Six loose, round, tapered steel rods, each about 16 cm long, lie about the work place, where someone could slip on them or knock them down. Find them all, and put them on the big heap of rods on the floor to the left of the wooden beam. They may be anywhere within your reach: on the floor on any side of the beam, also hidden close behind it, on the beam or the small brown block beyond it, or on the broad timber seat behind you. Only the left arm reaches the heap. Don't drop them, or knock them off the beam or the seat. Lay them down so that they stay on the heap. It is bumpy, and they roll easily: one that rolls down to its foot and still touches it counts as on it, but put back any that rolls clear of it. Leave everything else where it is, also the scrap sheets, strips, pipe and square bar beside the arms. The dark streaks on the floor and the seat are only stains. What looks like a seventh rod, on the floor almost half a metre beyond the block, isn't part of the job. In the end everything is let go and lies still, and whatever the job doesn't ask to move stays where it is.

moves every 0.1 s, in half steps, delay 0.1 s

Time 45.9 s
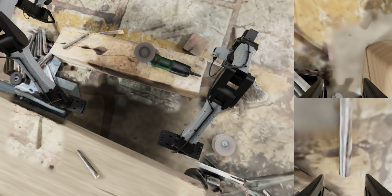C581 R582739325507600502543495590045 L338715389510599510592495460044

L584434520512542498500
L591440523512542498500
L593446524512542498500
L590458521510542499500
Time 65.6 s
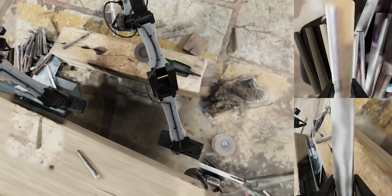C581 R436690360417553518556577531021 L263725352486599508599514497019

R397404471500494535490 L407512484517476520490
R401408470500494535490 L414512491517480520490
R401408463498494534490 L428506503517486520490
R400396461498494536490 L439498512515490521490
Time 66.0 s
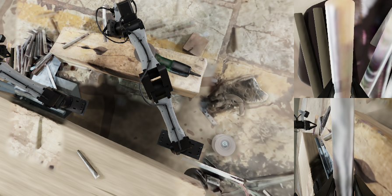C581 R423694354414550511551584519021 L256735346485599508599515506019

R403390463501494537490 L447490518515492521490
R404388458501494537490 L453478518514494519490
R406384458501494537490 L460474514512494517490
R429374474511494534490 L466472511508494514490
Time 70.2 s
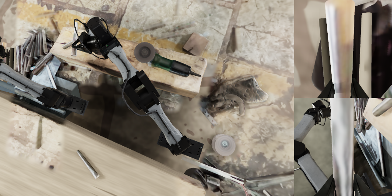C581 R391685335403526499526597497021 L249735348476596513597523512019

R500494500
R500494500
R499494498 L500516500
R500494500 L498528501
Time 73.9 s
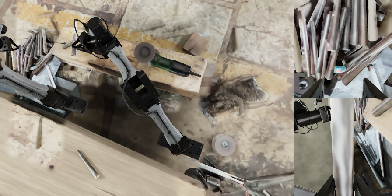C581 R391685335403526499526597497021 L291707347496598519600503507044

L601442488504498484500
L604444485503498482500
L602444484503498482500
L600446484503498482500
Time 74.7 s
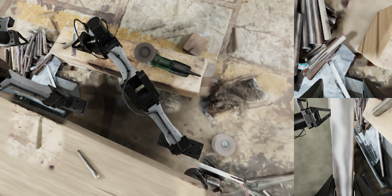C581 R391685335403526499526597497021 L317694347508597523599491505044

L605450481501496483500
L602454479501496483500
L602454477500496481500
L602454477500496481500
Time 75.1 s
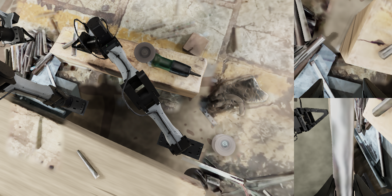C581 R391685335403526499526597497021 L331688348514596524599485503044

L597456477500496481500
L601456475499496482500
L601456473499496482500
L599458474499496482500
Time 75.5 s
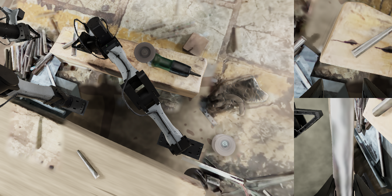C581 R391685335403526499526597497021 L345682348520595526598479502044

L597458475499496482500
L597460475499494482500
L595460475499494482500
L595460475499494484500
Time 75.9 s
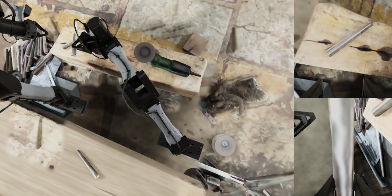C581 R391685335403526499526597497021 L359676348527593526596472500044

L592460474499494484500
L589460477499494484500
L560470478500492487500
L551476482500492487500
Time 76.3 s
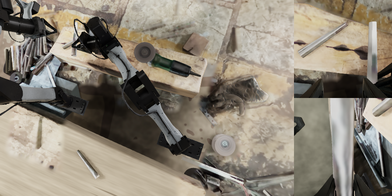C581 R391685335403526499526597497021 L373671347533591526594466499044

L548478485501492489500
L548480487501494491500
L547480490504496493500
L535482491504496493500
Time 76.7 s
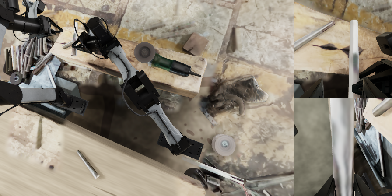C581 R391685335403526499526597497021 L381670346536590525593463501044

L524484491505496494500
L519490492505496494500
L517496493505496496500
L515500493505498496500
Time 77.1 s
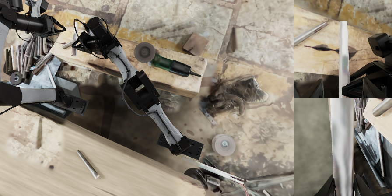C581 R391685335403526499526597497021 L384669347537589526592461501044

L515504493
L513502494
L510498493
L506494492
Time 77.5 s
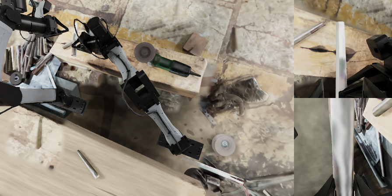C581 R391685335403526499526597497021 L386671347538589526592460501044

L501492491
L501494489
L501494491
L502494493
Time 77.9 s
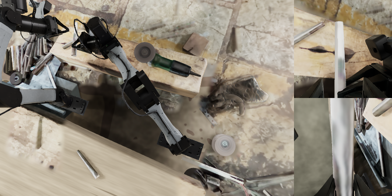C581 R391685335403526499526597497021 L387671347538588527592460501044

hold
hold
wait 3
L505526503
L508550506
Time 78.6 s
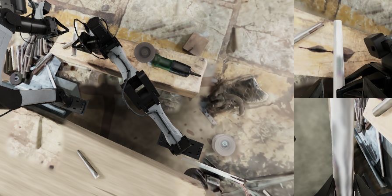C581 R391685335403526499526597497021 L387671346538588528592460501044

L508546506
L507540515
L507530523506498500500
L508536520
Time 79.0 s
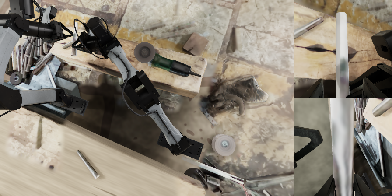C581 R391685335403526499526597497021 L388678346539588526591459501044

L508534519
L503526518
L501524518
L501524516
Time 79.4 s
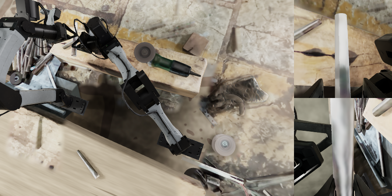C581 R391685335403526499526597497021 L390682347540587528591458501044

L502526514
L502528514
L502528512
L500524513497498503494
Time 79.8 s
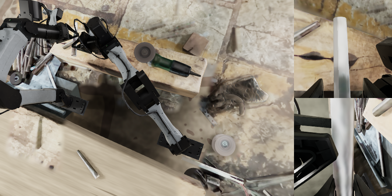C581 R391685335403526499526597497021 L391684348540587528591458500044

L497520509497498505494
L495516510497498505460
L494512508497498505462
L494514506497498505483
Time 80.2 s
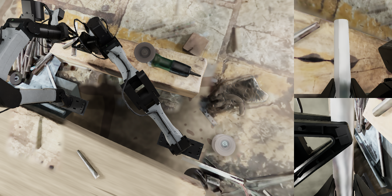C581 R391685335403526499526597497021 L392686349540587528591458500018

L495512506497498503484
L495512506497498503484
L495512506
L493508504
R498494501 L493504504
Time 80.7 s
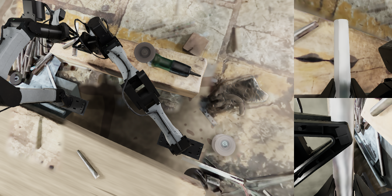C581 R391686336404527499527596496021 L393687349541587527590457501018

R498494501 L491504505
R498494501 L493504504
R498494501 L493504504
R498494501 L493504504
R498494501 L493502504
R498494501502500501530 L493502504499500502490
R498494499502500501530 L493502504498502499490
R498496499502500501525 L495500504
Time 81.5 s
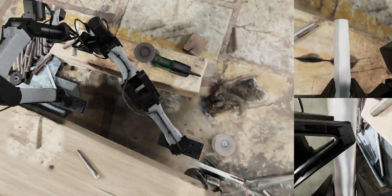C581 R391685336403525499525597497036 L392688349539588527591459502018

R502510499494502495500 L505486496500504494490
R522506497494502495494 L492486494502506493490
R543502497494502494494 L475490493501506491490
R570500495493504490500 L451496496501506491490
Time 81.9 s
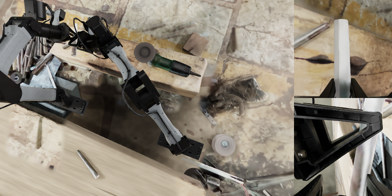C581 R391681335403522498522597502046 L388690350535590526593462504018

R588514494488506483500 L437500498503508491490
R597538497484508476500 L439502500503510491490
R598554493481510466500 L444502502504512493490
R595562482479510458500 L448498508506514492490
